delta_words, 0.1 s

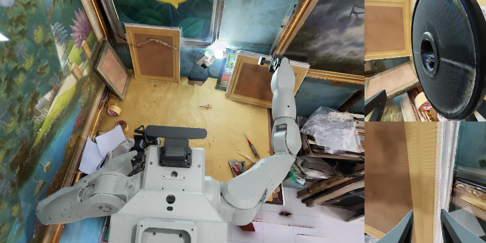R 582 971 956, 21 68 70, 20 -73 65, 33. L -233 1188 584, 6 38 92, -2 92 -38, 89. Camera 1325, 1 87 49, 100 -1 0

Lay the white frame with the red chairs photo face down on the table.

R left 2 up 5 away 11 tipaway 0 open 1
